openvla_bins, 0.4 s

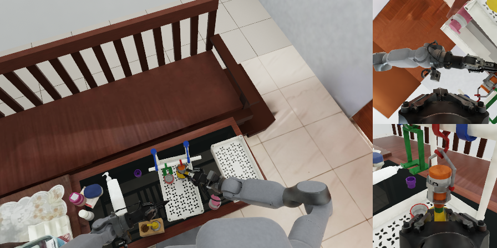R -17 248 1381, -75 -13 65, 45 -81 36, 18. L -81 338 1168, 90 -40 18, -31 -28 91, 0. Camera 1461, -1 -44 -90

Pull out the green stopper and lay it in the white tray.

128 130 132 127 127 127 0 128 128 128 128 128 128 0
